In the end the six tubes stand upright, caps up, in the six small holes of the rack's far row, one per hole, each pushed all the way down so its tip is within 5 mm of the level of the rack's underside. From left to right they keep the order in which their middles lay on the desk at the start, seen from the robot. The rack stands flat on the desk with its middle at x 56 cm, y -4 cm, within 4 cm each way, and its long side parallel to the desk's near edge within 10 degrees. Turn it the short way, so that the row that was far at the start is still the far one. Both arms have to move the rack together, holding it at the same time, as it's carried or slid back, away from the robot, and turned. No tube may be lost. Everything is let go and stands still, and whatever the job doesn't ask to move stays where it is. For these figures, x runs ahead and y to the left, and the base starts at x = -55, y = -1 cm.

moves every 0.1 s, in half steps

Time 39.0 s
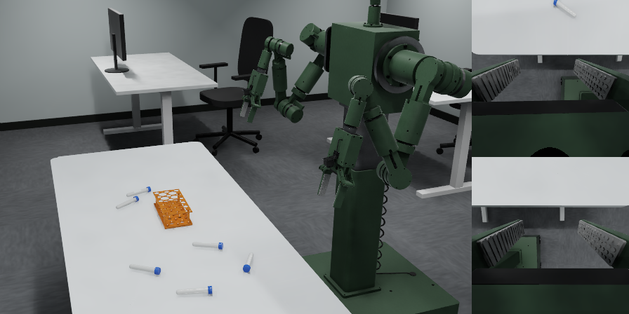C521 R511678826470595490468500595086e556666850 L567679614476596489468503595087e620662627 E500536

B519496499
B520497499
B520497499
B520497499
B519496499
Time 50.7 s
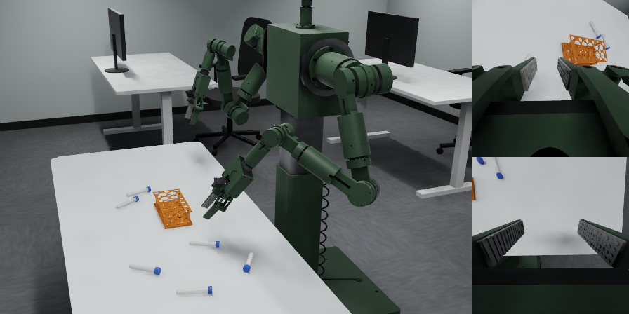C521 R452678819469595490470500595086e496666841 L477700648443579523488464593037e591664603 E500536

L541498458457530509500
L555540446449536507500
L550562455459530504500
L535570469470524501500
L520550483484512499500
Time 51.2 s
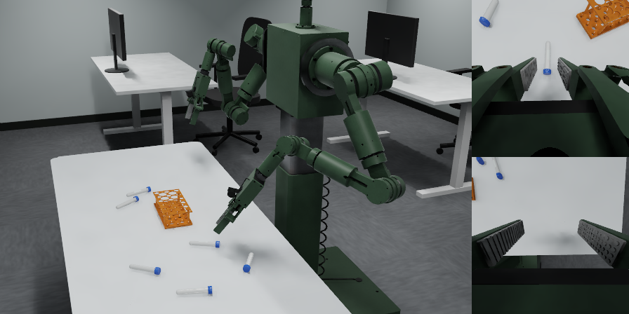C521 R452678819469595490470500595086e497666841 L487711638443582510515498599037e600659594 E500536

L508526496494504498500
L502510501
hold
hold
hold
L500504500
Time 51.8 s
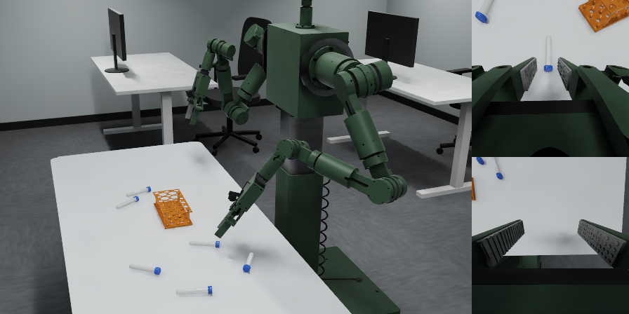C521 R452678819469595490470500595086e497666841 L488713638444582509516500599037e601659595 E500536

L497508501
L492524504500502500500
L487536507
L491540503500502500500
L495542503
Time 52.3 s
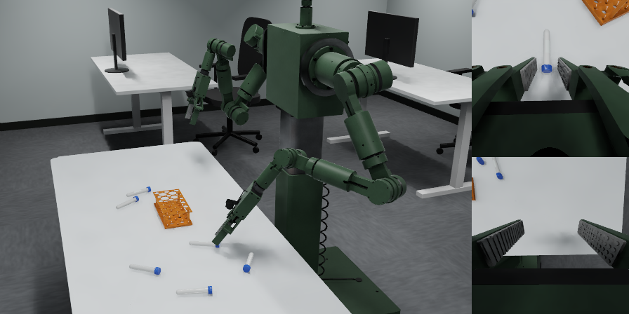C521 R452678819469595490470500595086e497666841 L486720639443582510517500598037e601660596 E500536

L500528500
L501514498
L500504500
L500500500
hold
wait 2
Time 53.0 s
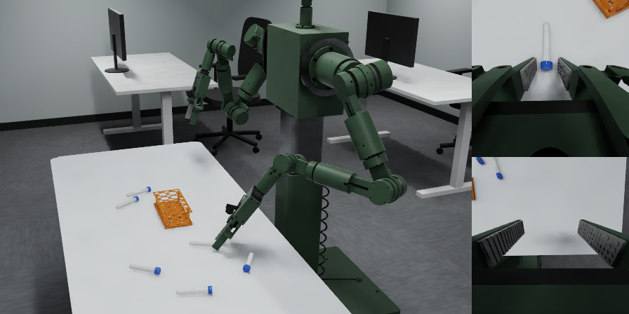C521 R452678819469595490470500595086e497666841 L486725639444582510517500598037e602660597 E500536

L500500500500500500476
L500500500500500500476
L500498500500500500482
L500498500500500500494
L500498500500500500493
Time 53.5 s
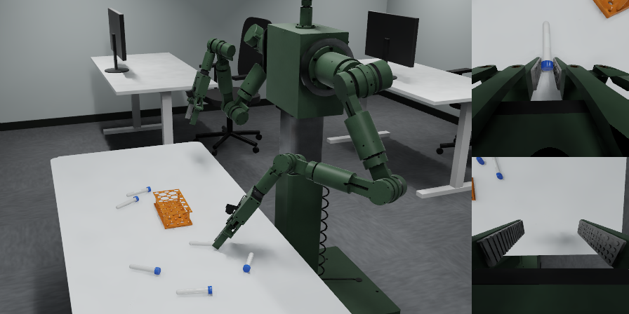C521 R452678819469595490470500595086e497666841 L486725639444582510517500598020e602661597 E500536

L500500500500500500493
L500492500
L500482500
L488458513508494501490
L478436522519486500490
L463430537536470499504
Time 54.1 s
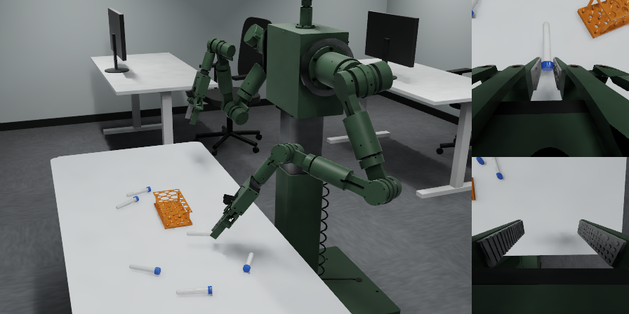C521 R452678819469595490470500595086e496666841 L483715642443581514509489599020e598662599 E500536

L453432548550460495500
L447440555553458492490
L444444558554456488490
L443450560557458485504
L443454560558458483500
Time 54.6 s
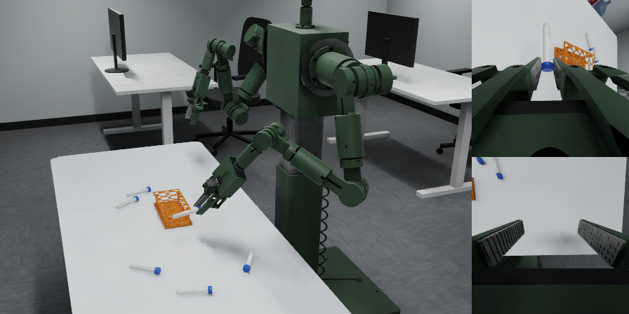C521 R452678819469595490470500595086e496666841 L469701657443576532467444576020e583669613 E500536

L443460560555460478490
L443462562555462473490
L443462562556462469504
L443464562555462467500
L443468562552464462490
